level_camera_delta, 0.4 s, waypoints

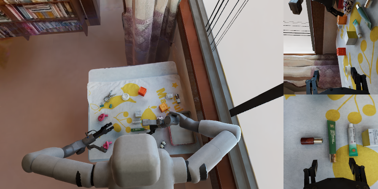R 37 1208 233, -58 82 -2, -6 -2 100, 70. L -219 1155 238, 82 6 57, 2 99 -13, 72. Camera 1282, 0 92 38, 100 0 0

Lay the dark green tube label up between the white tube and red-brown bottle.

R505481501501500500503 L500500500500500500501
